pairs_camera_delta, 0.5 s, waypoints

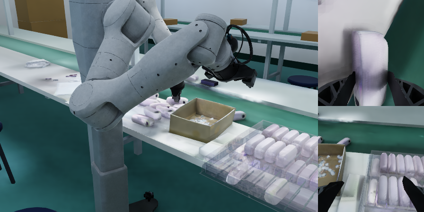R 235 -70 919, 49 33 81, 79 22 -57, 82. L 94 -33 1542, 10 65 75, 18 -76 63, 44. Camera 557, 0 -93 -36

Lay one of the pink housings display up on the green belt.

L: position x=-1 y=-26 z=-10 rotation rx=-0.4 ry=+0.0 rz=+0.1 grip=-16
